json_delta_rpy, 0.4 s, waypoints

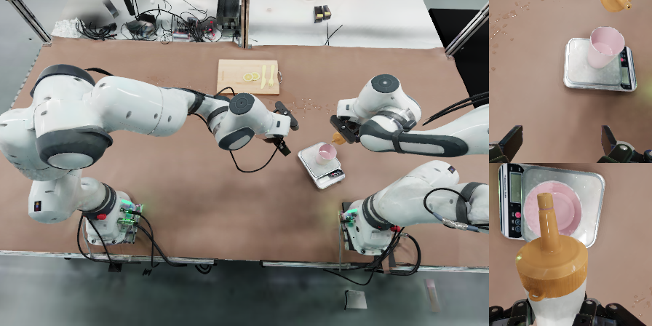R 302 -436 170, 12 -11 -99, 81 58 4, 43. L 235 -159 192, 16 -45 -88, -86 -50 10, 85. Camera -231 -16 1026, 41 0 -91, 3 -100 2

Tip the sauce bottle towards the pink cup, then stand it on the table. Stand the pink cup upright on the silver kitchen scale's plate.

{"right": {"position": {"x": -0.6, "y": -8.0, "z": -6.6}, "rotation": {"roll": -2.6, "pitch": 0.6, "yaw": -1.0}, "grip": 0.04}, "left": {"position": {"x": -1.9, "y": 20.9, "z": 1.4}, "rotation": {"roll": 0.2, "pitch": -0.2, "yaw": -0.4}, "grip": 0.99}}
